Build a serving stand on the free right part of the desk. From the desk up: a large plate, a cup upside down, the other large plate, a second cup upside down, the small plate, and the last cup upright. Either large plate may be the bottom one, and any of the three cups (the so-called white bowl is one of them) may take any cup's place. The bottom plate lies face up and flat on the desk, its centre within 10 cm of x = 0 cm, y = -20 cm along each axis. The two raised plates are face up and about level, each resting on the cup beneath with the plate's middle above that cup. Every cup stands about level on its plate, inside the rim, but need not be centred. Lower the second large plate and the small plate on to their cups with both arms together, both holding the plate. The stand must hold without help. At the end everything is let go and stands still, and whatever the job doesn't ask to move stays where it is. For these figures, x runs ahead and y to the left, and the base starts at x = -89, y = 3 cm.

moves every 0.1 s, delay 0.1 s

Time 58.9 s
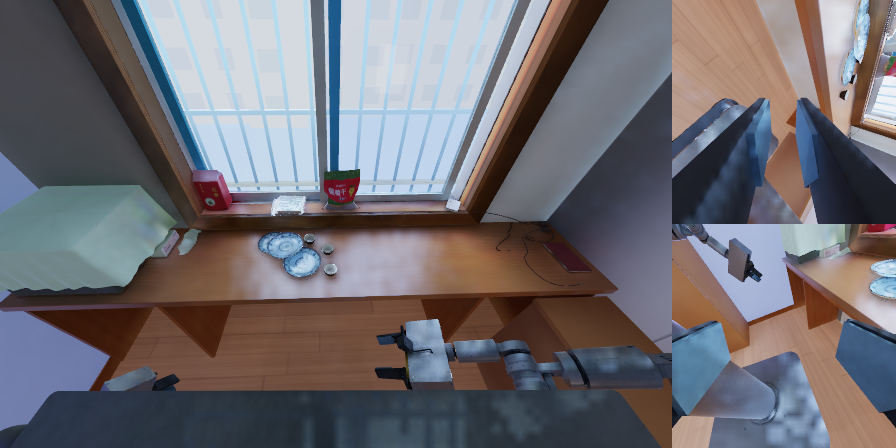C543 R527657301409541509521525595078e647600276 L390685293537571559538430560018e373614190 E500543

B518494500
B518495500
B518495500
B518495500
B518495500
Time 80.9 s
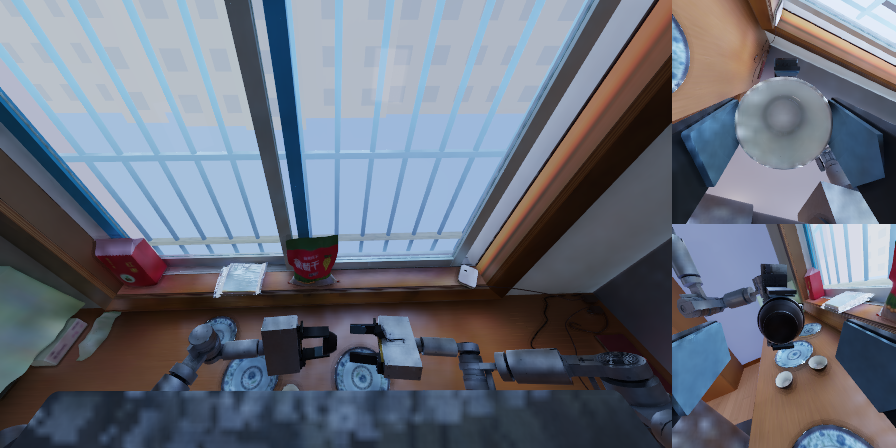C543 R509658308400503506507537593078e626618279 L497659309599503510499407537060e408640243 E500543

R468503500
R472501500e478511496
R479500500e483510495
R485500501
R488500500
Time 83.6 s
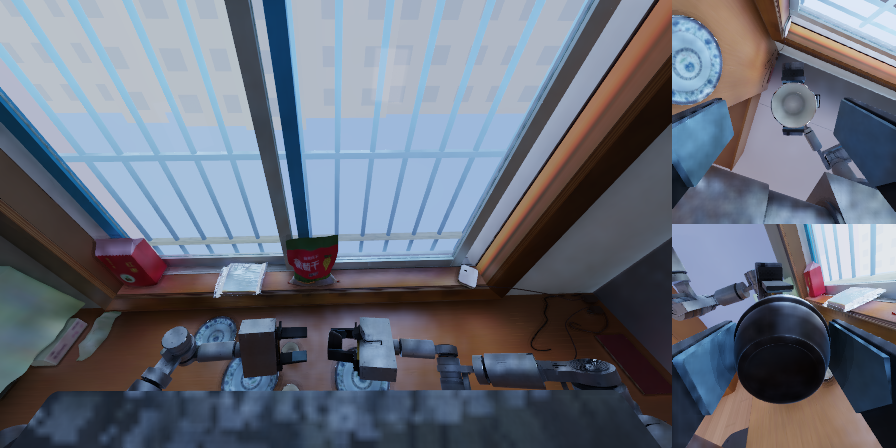C543 R499663308402515509515539591059e620622277 L476666307598516512511407535077e396639238 E500543

R515520498492507478490 L445528487504497517460
R514521498491507477490 L445528487503497518460
R513521497491507477504 L445528487503498518460
R513521497492507477500 L445528487503498517473
R512521496491507477490 L446529488503497516486
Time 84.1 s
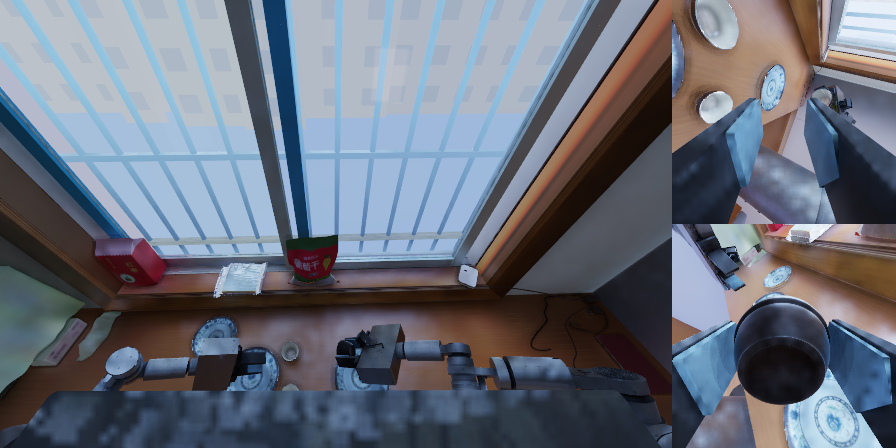C543 R508677307421560516546539580059e623621276 L446681300586546519540414531022e380634225 E500543

R512521497491507477490 L447530488503498516495
R511520498492507477504 L448533488503498515500
R511520498492507477500 L450536489503498513500
R511520498492507477490 L454537490502499510500
R512521498492507476490 L457537492501499509500
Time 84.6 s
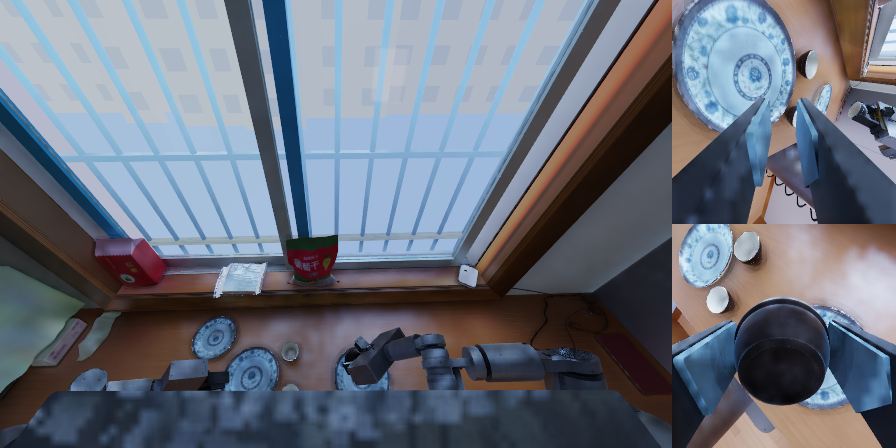C543 R517690305460591511573524565058e607620284 L418700295571566525560425527018e373630218 E500543

R511520497491506476504 L468528493501498507500
R510519498492506477500 L480517496501499504500
R507515499494505483490 L491508498
R504510499496503488490 L498502499
R502505500498502494504
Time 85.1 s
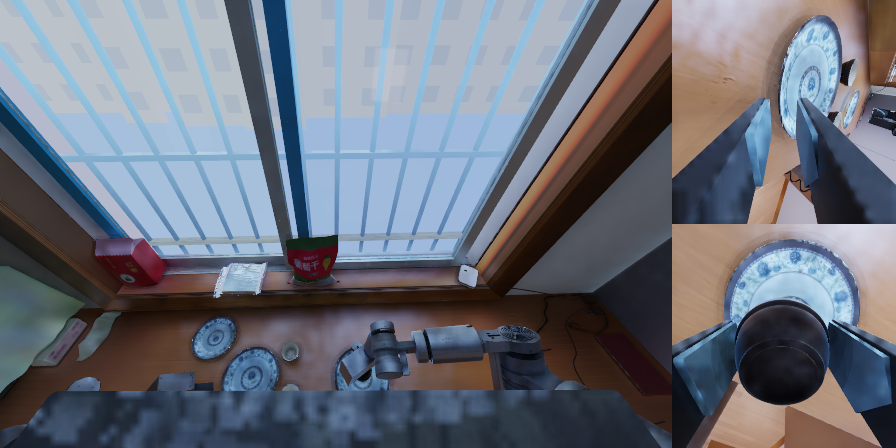C543 R523700304498600500584502554058e587616290 L408709292565571527565429528018e371629217 E500543

hold
R500500500500500500490
R500500500500500500504
R502512500 L505505502
R503524500500500500490 L510511504
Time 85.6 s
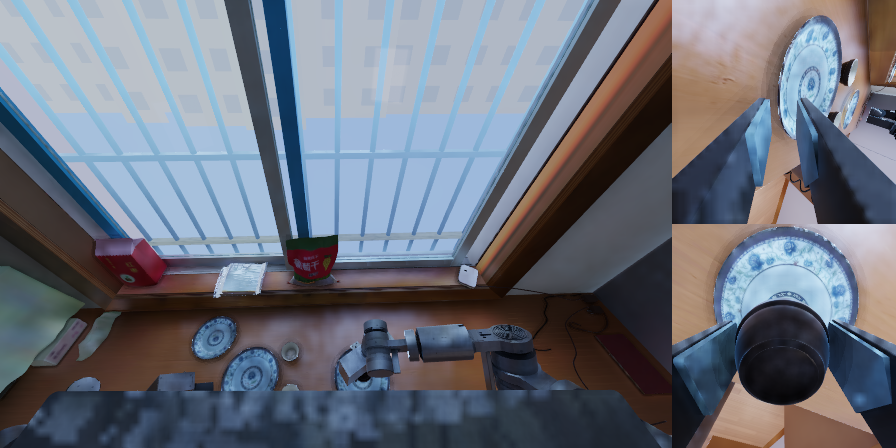C543 R522702304498600500584502554058e583616289 L409709293565571527565429528018e371629218 E500543

R503530499 L513514505
R502532498500500499504 L513514506
R502525498 L511511505
R501518499 L509509504
R500513499 L506506502
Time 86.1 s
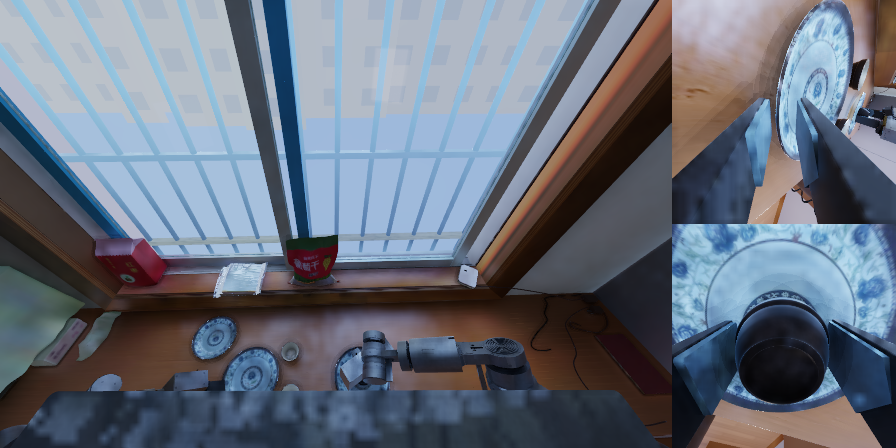C543 R524716304499600500584501554058e579618285 L415716295565571527565429528018e375632222 E500543

R500509499 L505504502
R500504500 L503503501
hold
hold
hold
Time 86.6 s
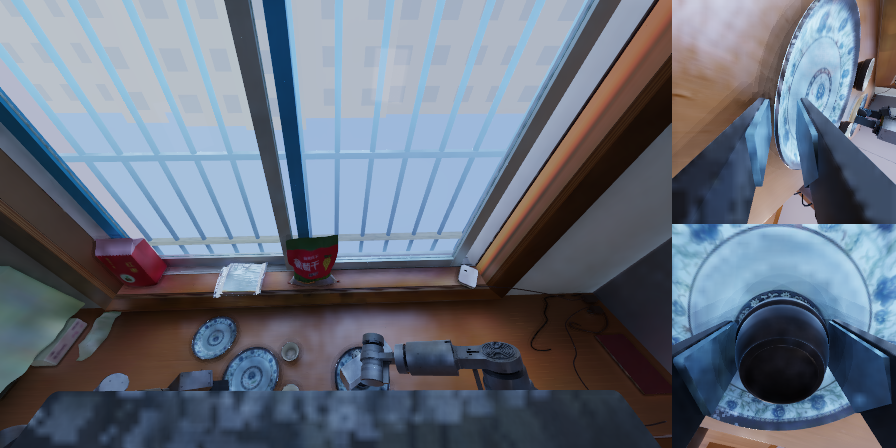C543 R524718304499600500584501554058e578619284 L416717296565571527565429528018e376633223 E500543

R500500500500500500519 L500500500500500500483
R500500500500500500519 L500500500500500500483
R500500500500500500508
hold
hold
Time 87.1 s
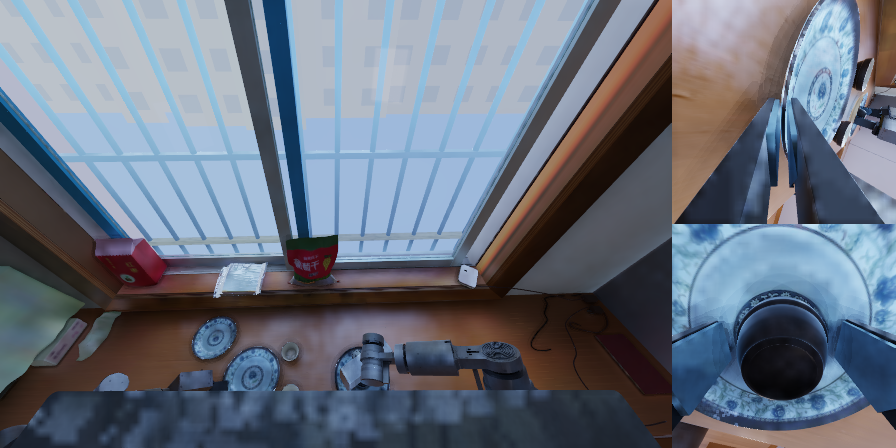C543 R524718304499600500584501554076e579619285 L416717296565571527565429527005e376632222 E500543

hold
R500488500 L500490500
R500477500 L500480500500502500497
R508466499499507507500 L509466500500504500497
R517457496498514514500 L520453502500505499497
R528465497497519518500 L538461503501507499497
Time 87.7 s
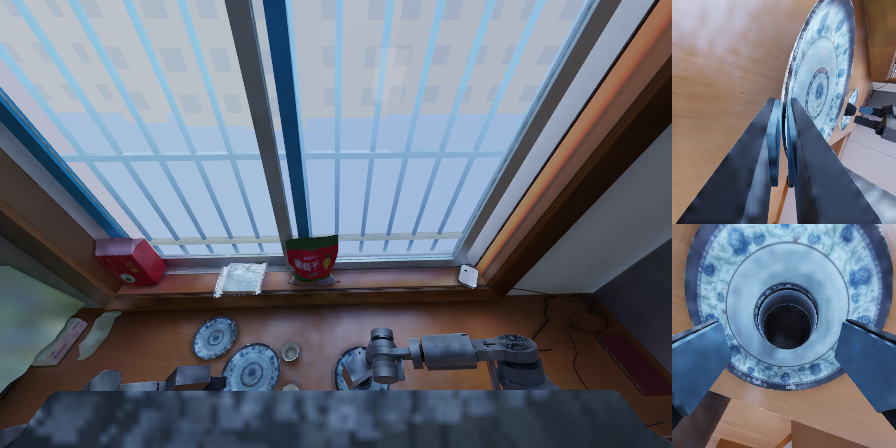C543 R526704302488599498589511545076e595619284 L420702296567570523566429524004e376632222 E500543

R532474495496523522500 L551473505501509499497
R535478493496524522460e580511453 L558484505500509498497
R536478492496524522460e572506443 L561491508501509498497
R534478491495524522460 L562493507501509498497
R535479492496523520475 L562493508500509498497
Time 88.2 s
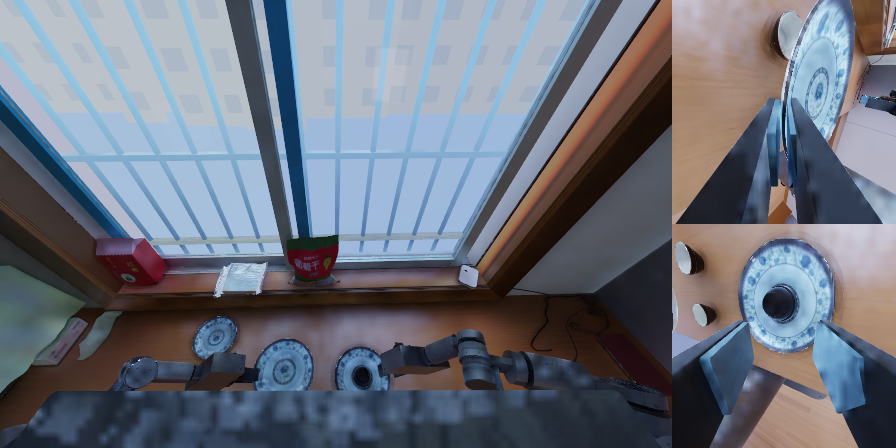C543 R542689300447584507585553502031e633621266 L451694299572569512568427512004e387637229 E500543

R527485494497518515488 L563495507500509498497
R520491494497512510495 L563496507501509498497
R510495497498506505500 L562497507500508498497
R504500499 L562498508500508499497
L560499507501508499497
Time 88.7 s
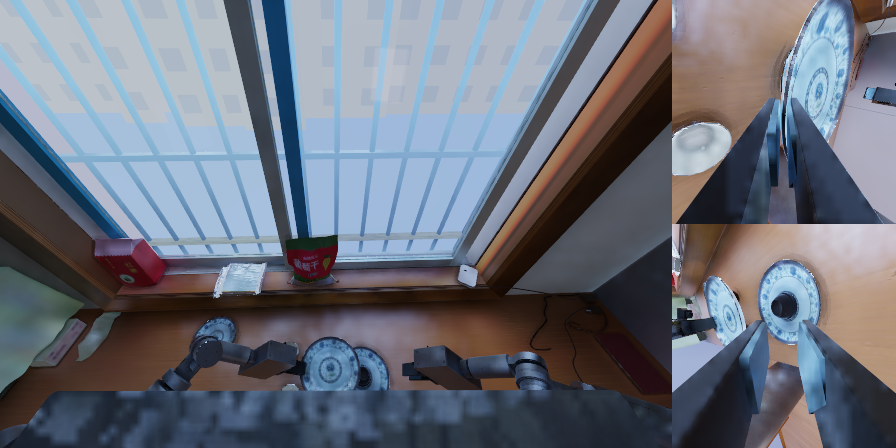C543 R551684298436575515573566484020e648617250 L485694303574567500567426501004e405640244 E500543

L558500507500508498497
L542501505500506499497
L527499504501503499497e507495522
L514499501e498497514
Re498503496
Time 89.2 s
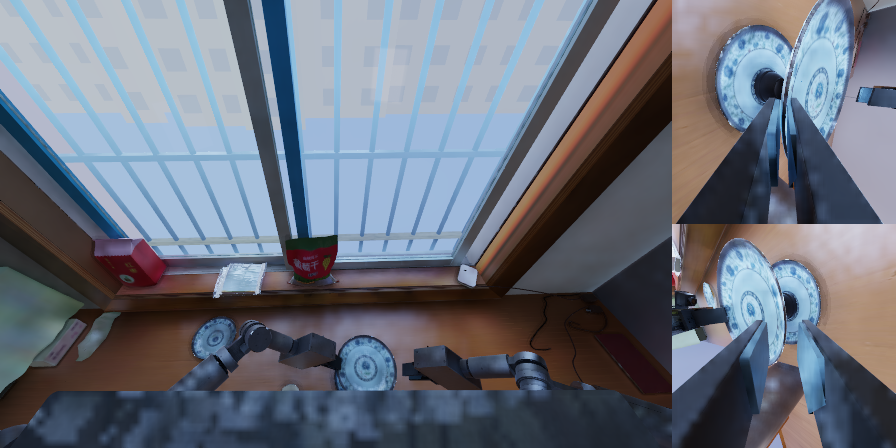C543 R551684298436575515573566484019e648617250 L505693305576565494565424494004e416637256 E500543

Re498503496
hold
hold
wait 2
R496507499
R491514499499500499500
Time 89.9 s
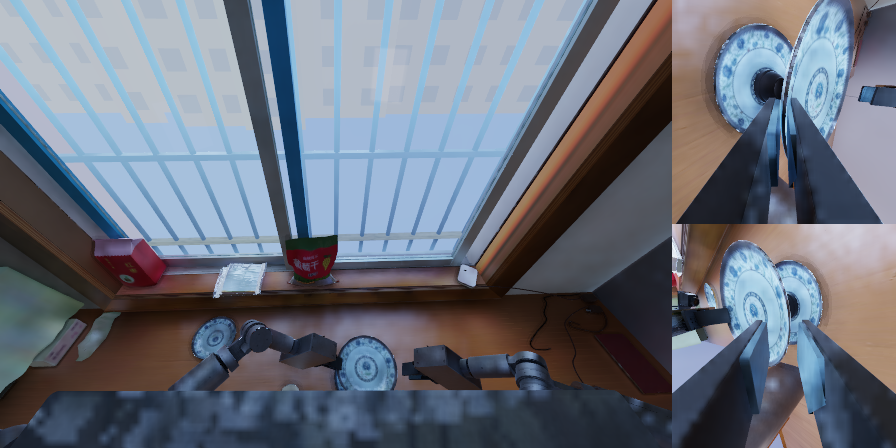C543 R550684298435575516573566483019e646619249 L505694305575565494565424494004e416637257 E500543

R488516500
R487516501500500499500
R489513501
R491509501
R494507501
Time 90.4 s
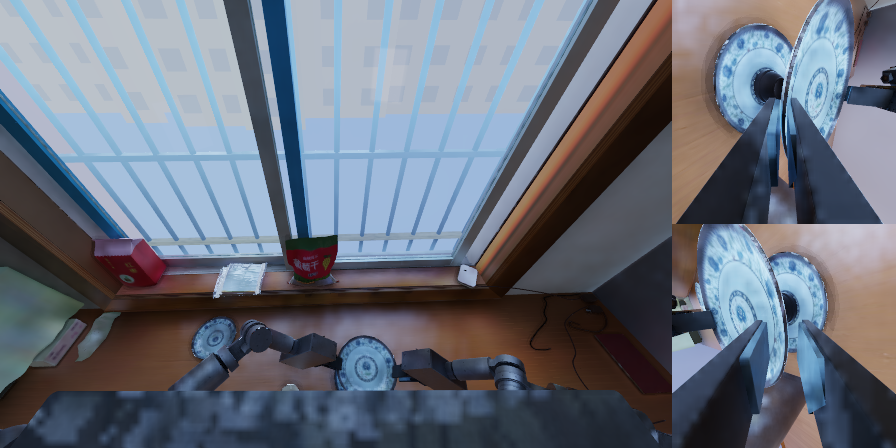C543 R545692299437576515574565483019e640623250 L505694305575565494565424494004e416637257 E500543

R496505501
R498503501500500500481
R499501500500500500481
hold
hold
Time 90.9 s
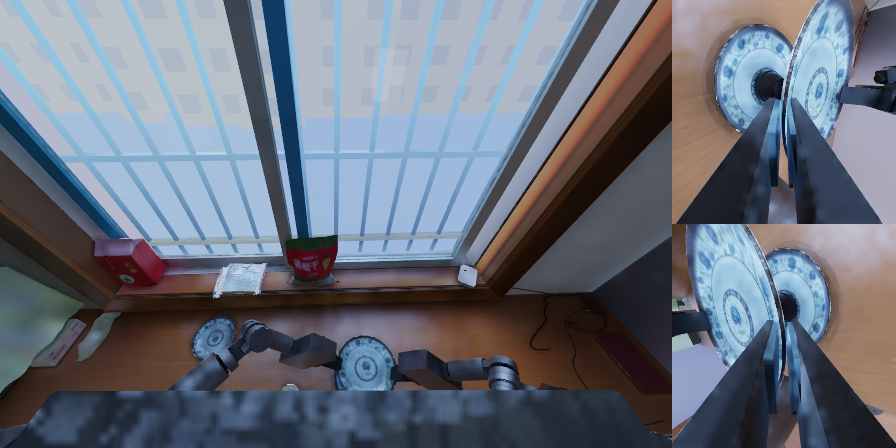C543 R544694299437576515574565483005e638624251 L505694305575565494565424494004e416637257 E500543

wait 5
R500507501500500500508 L499507500500501501508
R499514501 L499514500
R498522500 L498521501
R498528500500500501500 L498526501e494497511
R499523500 L498522500e493497512
R501517499 L498517500
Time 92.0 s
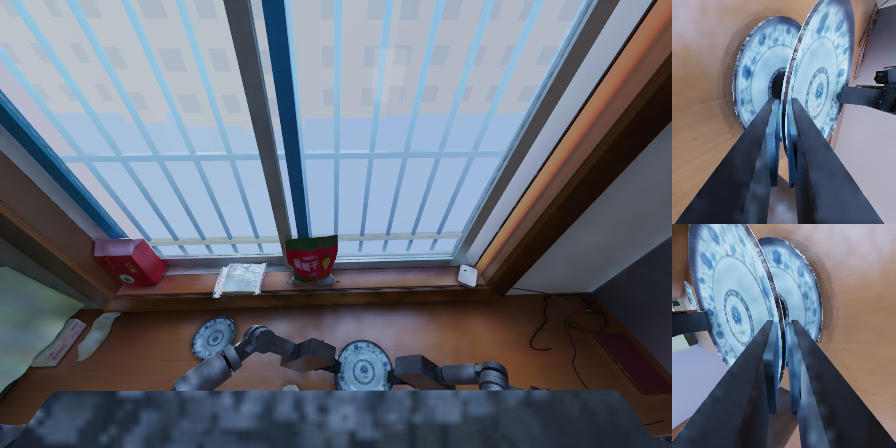C543 R543705299436575515573566483005e636626251 L504705305575566493566425495005e415636261 E500543

R500512500 L500512500
R500509500 L500508500
R500504500 L500504500
Le495500504
Le494500503
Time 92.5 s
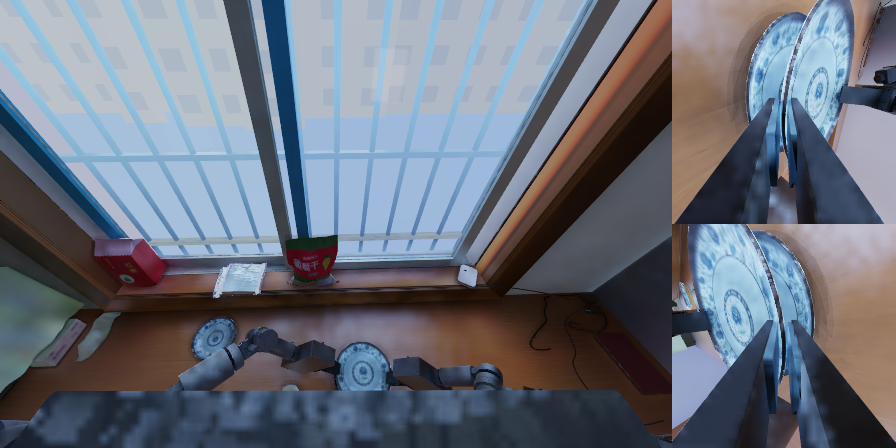C543 R543708300436575515573566483005e634626252 L504708306575566494566425494005e415636263 E500543

hold
hold
hold
R500500499500500500514 L500500500500500501514
R501500500500500500512 L500500500500500501513
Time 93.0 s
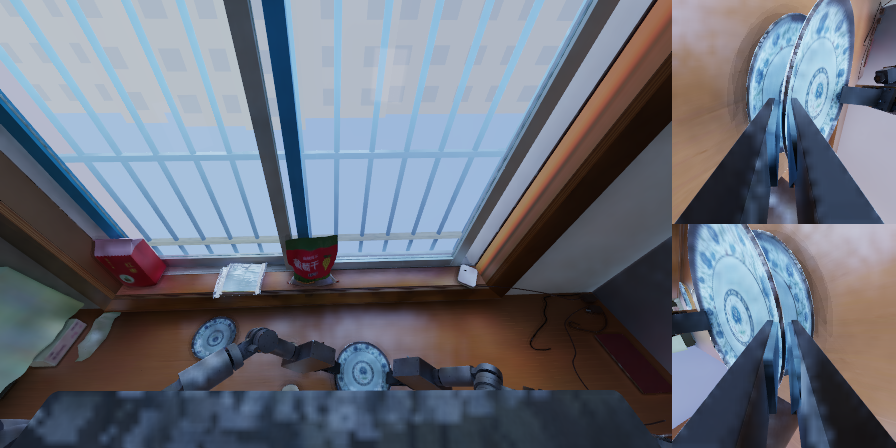C543 R543708299436575515573566483013e634626252 L504708306574567493566425494013e414635264 E500543

R501501500
hold
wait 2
R507492499 L491492501
R513483497 L481484502
R501475501510494505500 L466485509508501512500
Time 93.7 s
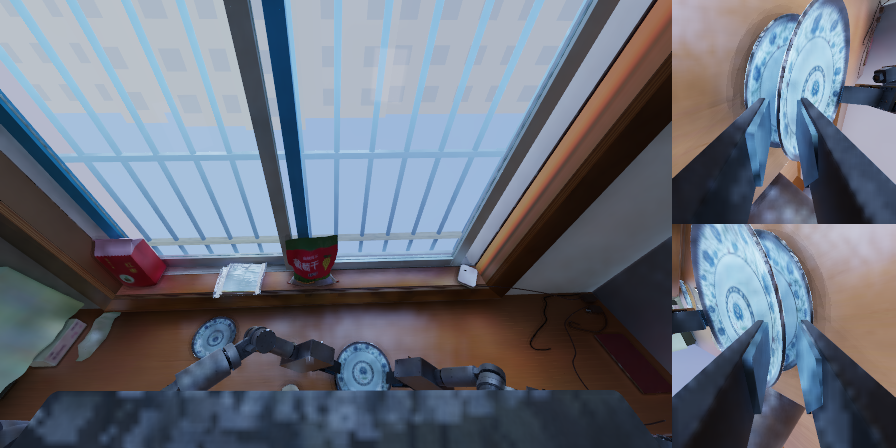C543 R545705298436575515573566483018e637625252 L500704306574566493566425494018e411636263 E500543

R487468505520489509500 L453486515515503525500
R481468505522488510500 L452491515517505528540
R477469506523487511500 L452499517517505528540
R477470507524487510500 L453502518517504528540
R477469508524487510500 L454503517516504528524
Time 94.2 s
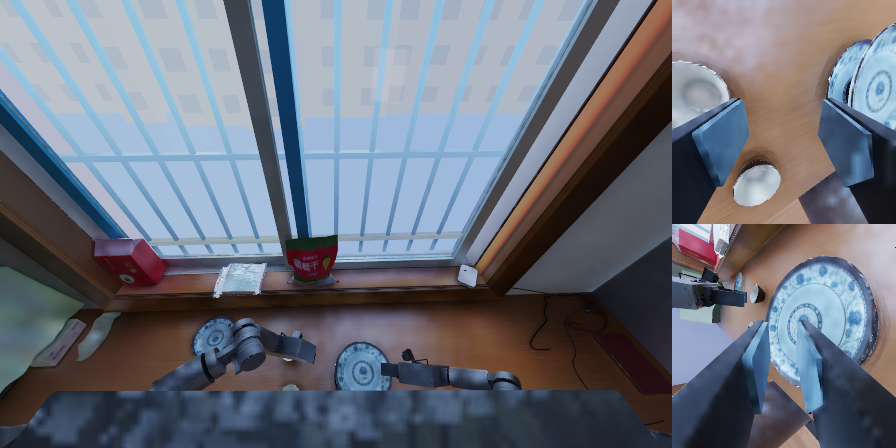C543 R534686302418551526557576531018e641621254 L473702315530594515593475471069e405637261 E500543

R476469507524487511540 L466502512512503520508e512504488
R476469508524487511540 L479501508508502513500e514505483
R477470507524486510540 L491502502503501506500
R476469507524486510524
R476470507524487510508 Le507502491
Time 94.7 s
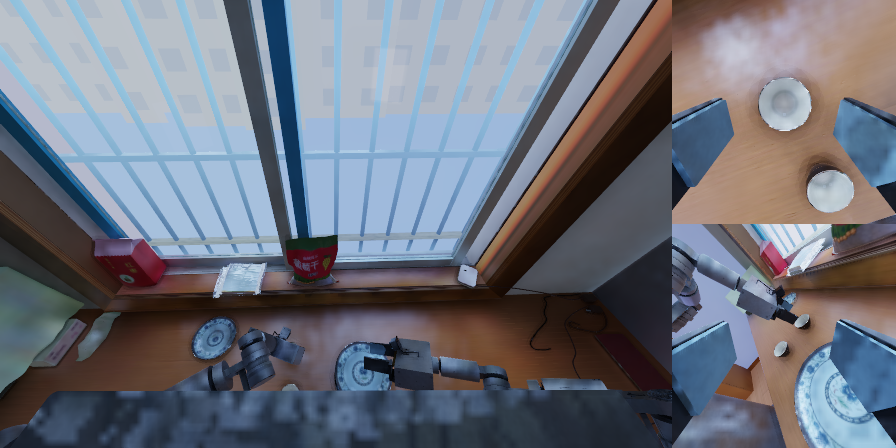C543 R521668306404520519527560575075e638618268 L462702319509596527594500467076e408638257 E500543

R476470507524487510500 Le509502490
R482477505518490508500
R487484504512493506500
R493492503506497503500
R498499501
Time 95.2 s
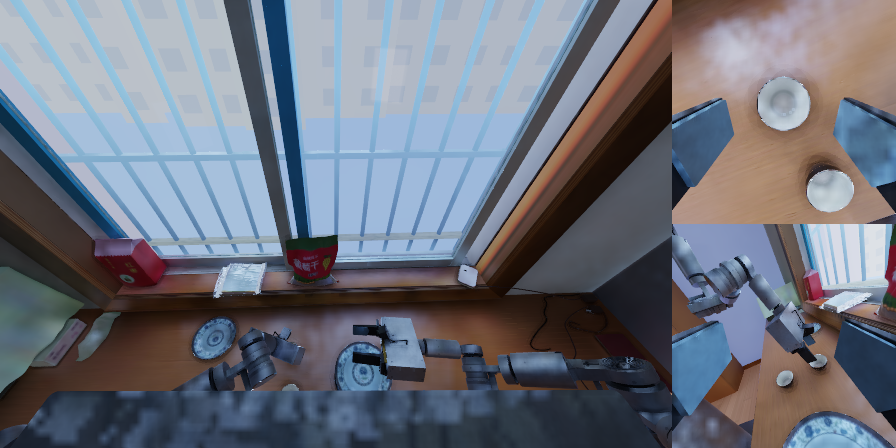C543 R512657308400503507507537593076e630617278 L462703319509596526594500466076e410638256 E500543

hold
hold
hold
hold
L500511500
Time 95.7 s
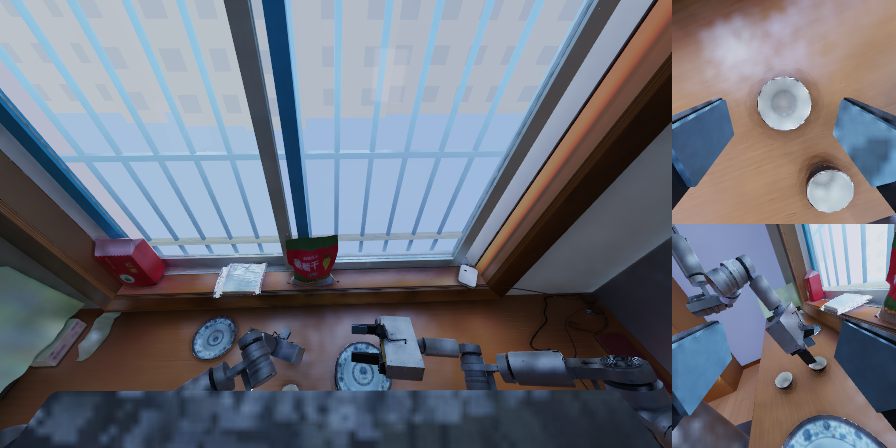C543 R512657308400503507507537593076e629617278 L462703319509596526594500466076e410638256 E500543

L500522501
L500524503
L501524505
L501519505
L501513504
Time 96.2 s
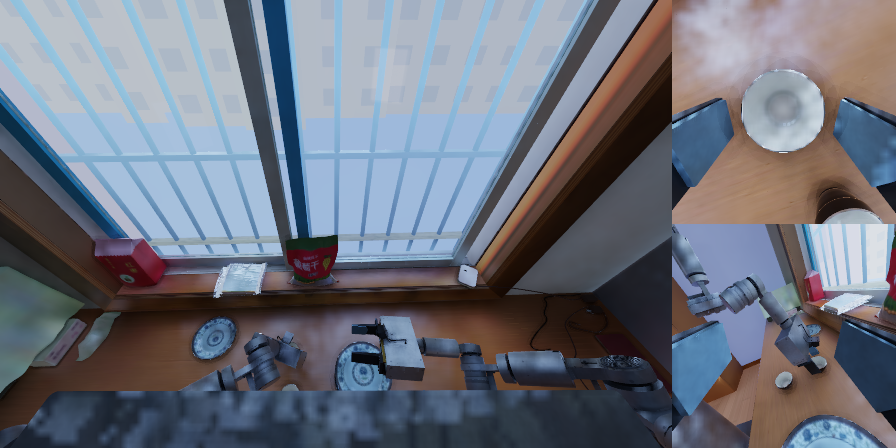C543 R512657308400503507507537593076e629617278 L463715320509596526594500466076e411638256 E500543

L501506502
hold
hold
hold
L500499500500500500475
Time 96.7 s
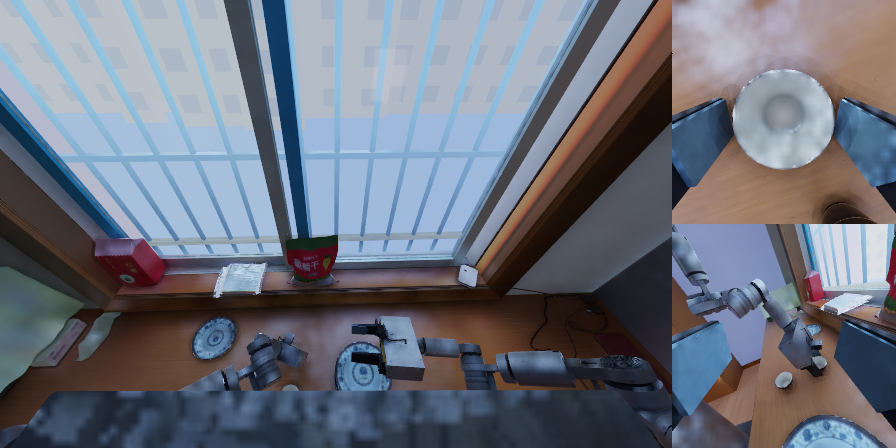C543 R512657308400503507507537593076e629617278 L463716320509596526594500466076e412638257 E500543

L500500500500500500475
L500500501500500500489
L500500500500500500492
L500500500500500500492
L500500500500500500492
L500490500
L500481500
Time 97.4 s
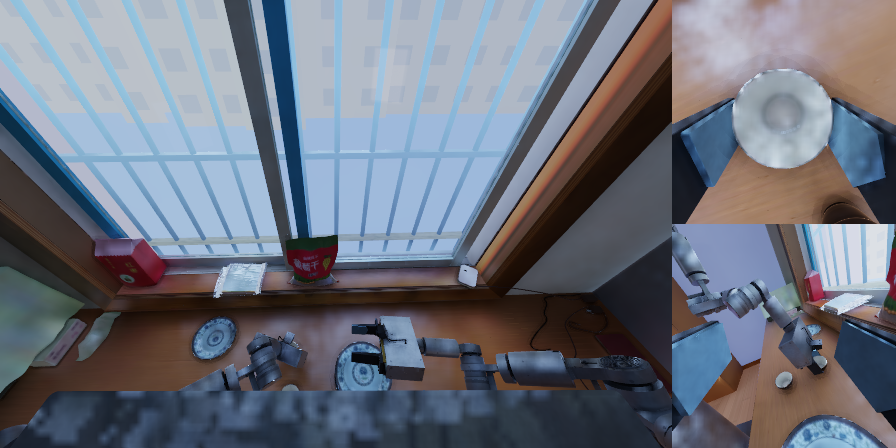C543 R512657308400503507507537593076e629617278 L462714320509596526594500466060e411638257 E500543

L508469498496497491490
L515459495493494482490
L518463494491492477490
L521469493489491474490
L520471494489491473490
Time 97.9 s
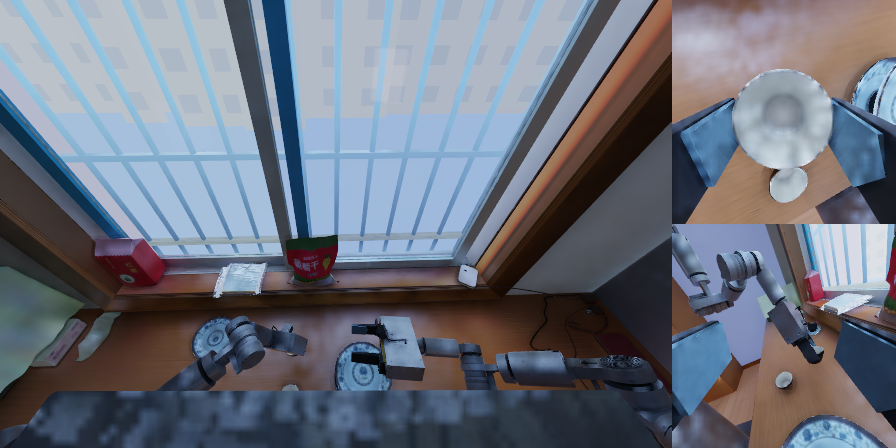C543 R512657308400503507507537593076e629617278 L471696318539591515591464480060e408639255 E500543

L520472493489491473490
L520472492489491474490
L520472493489491474490
L519472493489490474490
L519472492489490473490
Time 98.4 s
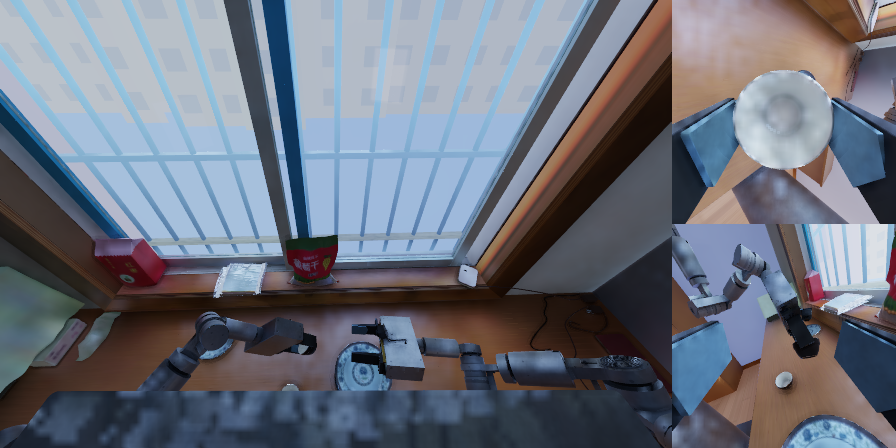C543 R512657308400503507507537593076e629617278 L483680314578562509561421507060e404639248 E500543

L519472493489491473490e497502484
L519472493488491474490e500501484
L519473493489491475490
L518474493489491475490
L514480494491494481490
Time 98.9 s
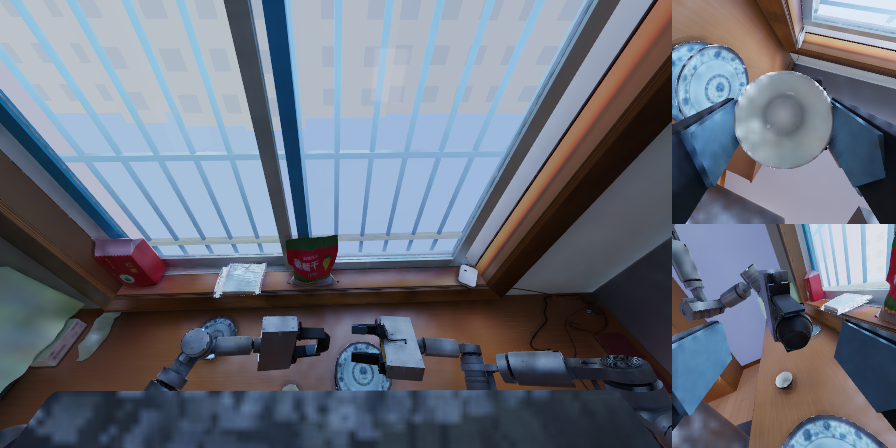C543 R512657308400503507507537593076e629617278 L494663310597518517511406533060e406640239 E500543

L510487496494496487490
L505493499497497493490
Le494500500
Le492500502
hold
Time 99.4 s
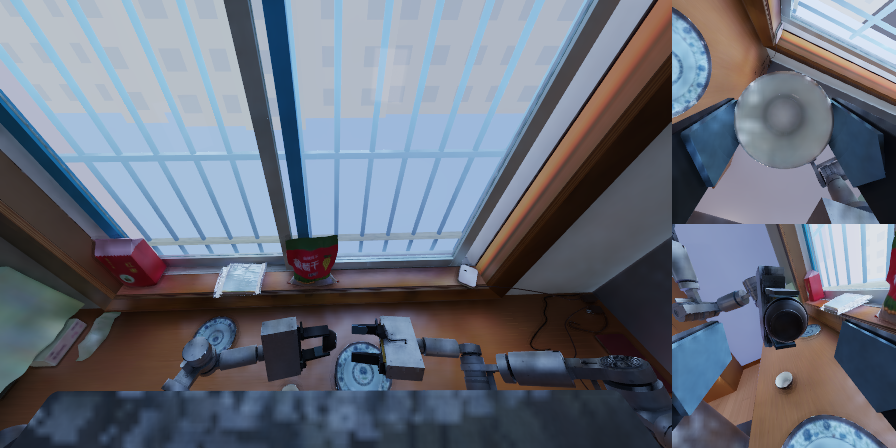C543 R512657308400503507507537593076e629617278 L497660309598507520499408538060e408640236 E500543

hold
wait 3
R492502501
R484505501
R474506501
R468506501
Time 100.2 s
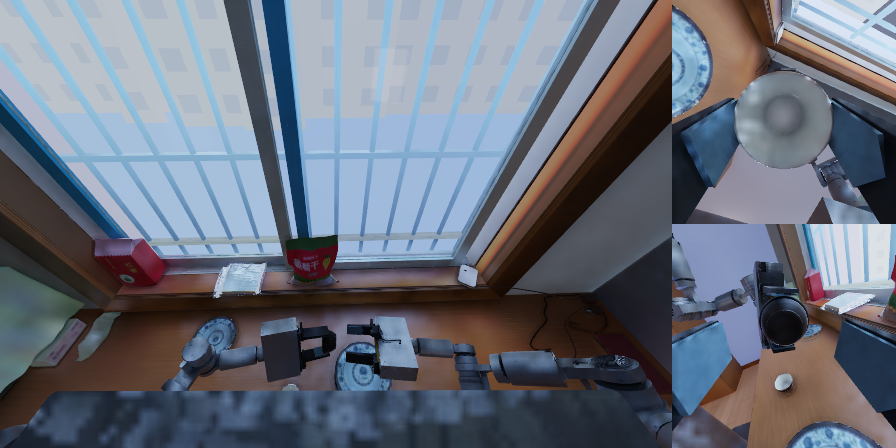C543 R506659308400503507508537593076e624619279 L497660309598507520499408538060e408640236 E500543

R472502500
R478500501
R484500501
R489500500
R494500500500500500475e495504496
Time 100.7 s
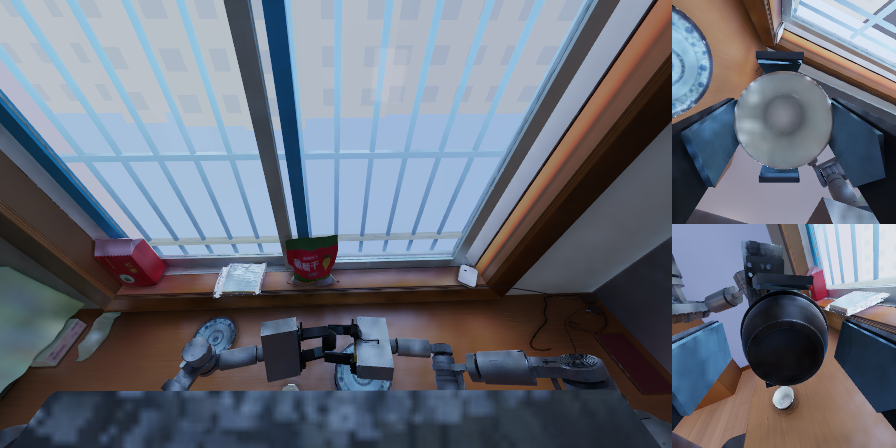C543 R495660309400503507507537593076e615622280 L497660309598507520499408538060e408640236 E500543

R499500500500500500475e499503495
R500500500500500500489
R500500500500500500493
R500500500500500500493
R500500500500500500493
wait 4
L500500500500500500518
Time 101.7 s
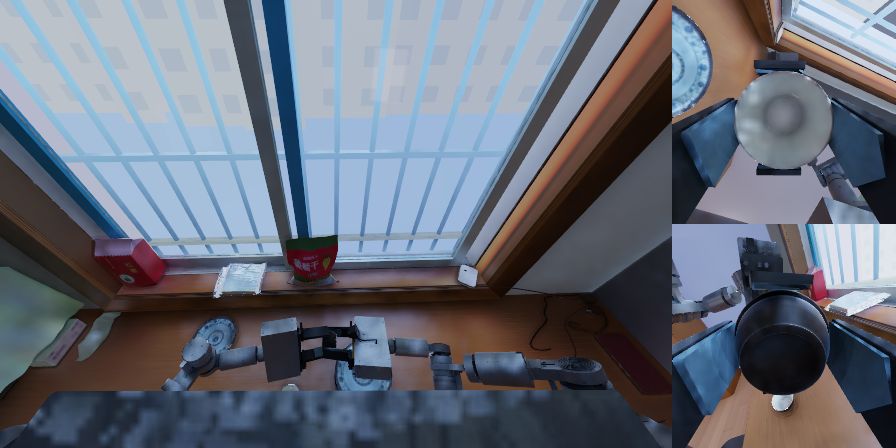C543 R495660309400503507508536593059e614623279 L497660309598507520499408538060e408640236 E500543

L500500500500500500518
L500500500500500500508
hold
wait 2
L490501500
L480501501
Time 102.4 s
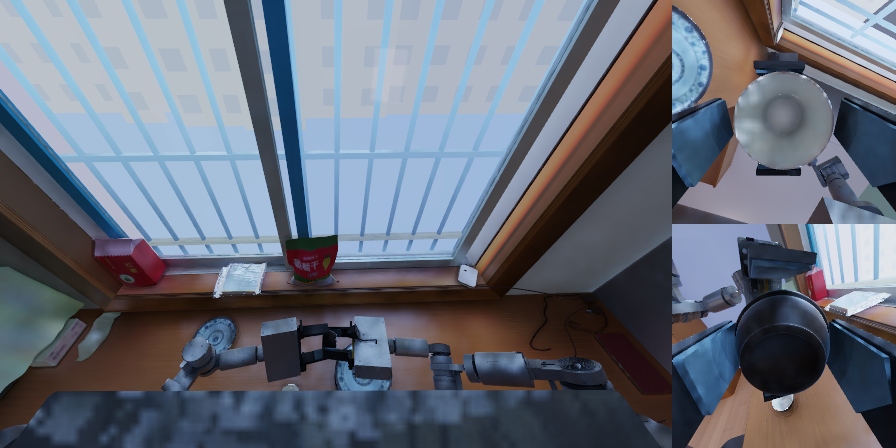C543 R495660309400503507507536593059e615623279 L495660309598507520498408539077e405640235 E500543

R507501499499500498490 L462508504500498504500
R514502499499501497490 L448514504500497508500
R516508499496503490504 L443518504500495511500
R515514498494505482500 L441521504500494513500
R514514498493506480490 L441522503500494513500
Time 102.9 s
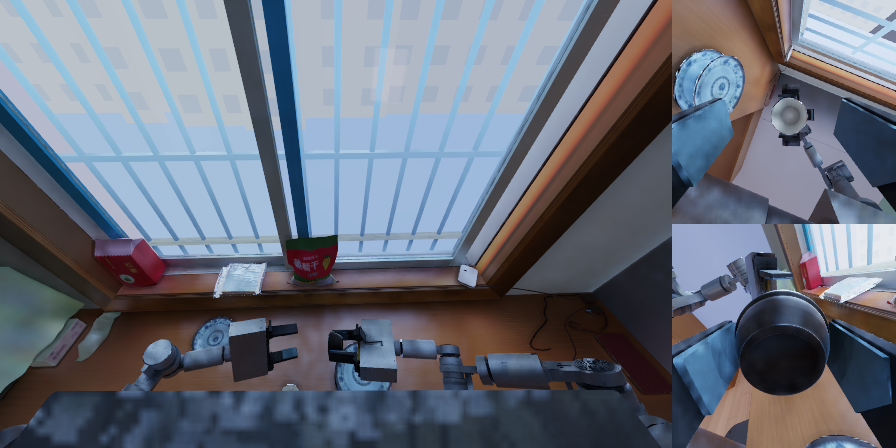C543 R500664308403520510518540590058e621621278 L469667311594521527510408538077e392638231 E500543

R513513498492507480490 L441521504500494513500
R513514497492507480504 L441521504499494513460
R513514497492506479500 L441521504500494513460
R512513497493506479490 L440522503500494513460
R511513497493507479490 L440522503499494513473
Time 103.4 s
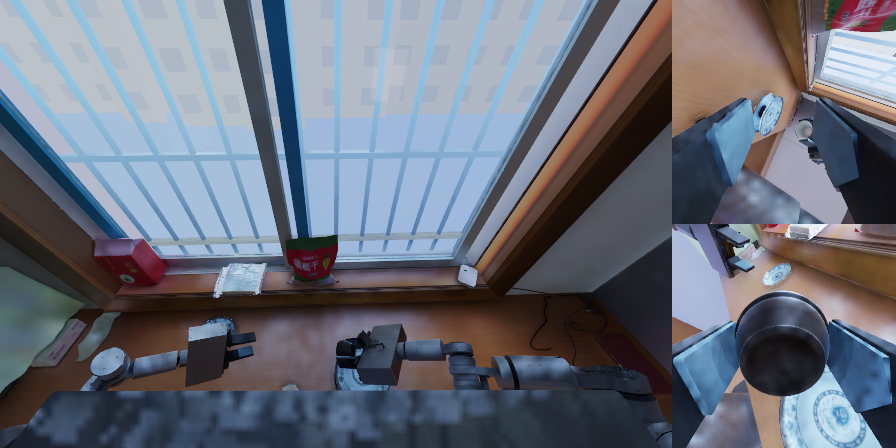C543 R509674306422561516547539579058e624620277 L436678314582543537527413541031e377633225 E500543

R511515497492507479504 L441521504500494513486
R510513497492506480500e475492525 L441521504500494513495
R511513497493506479490e470490526 L442524504499495512500
R511513498493505479504 L443526504500495511500
R510513497492505479500 L444529504500495510500
